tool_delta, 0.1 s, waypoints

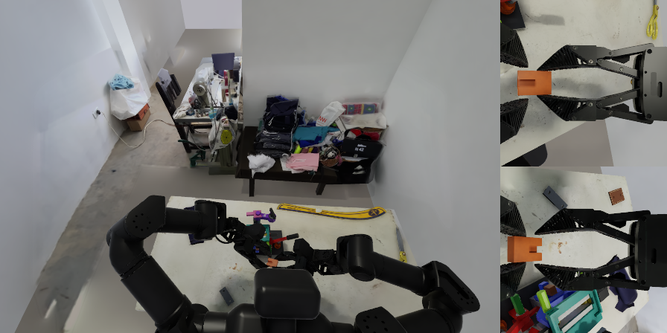R 113 1011 325, -70 69 20, 33 6 94, 29. L 83 1012 336, 64 72 -27, -33 -7 -94, 38. Camera 1182, 1 77 63, 100 -1 0

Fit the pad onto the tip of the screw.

R500503499500500500471 L500499483500500501502
